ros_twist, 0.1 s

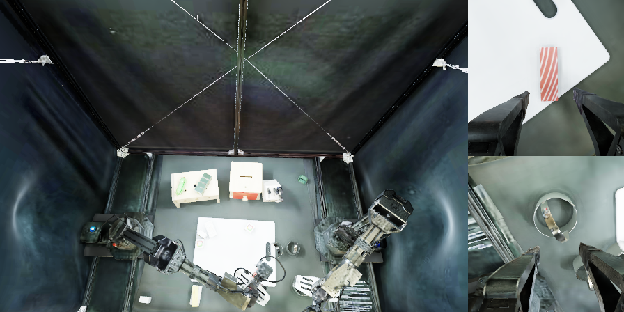R -193 -292 127, 0 0 -100, 29 96 0, 43. L -172 -83 56, 33 -25 -91, -61 -79 -1, 48. Camera -210 16 1240, 46 -1 -89, 2 -100 2

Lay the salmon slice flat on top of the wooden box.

right_twist: {linear: {x: 0.011, y: -0.003, z: -0.053}, angular: {x: -0.01, y: -0.01, z: 1.29}}
right_gripper: {position: 0.032}
left_twist: {linear: {x: 0.026, y: -0.019, z: -0.064}, angular: {x: 0.00, y: 0.00, z: 0.00}}
left_gripper: {position: 0.044}
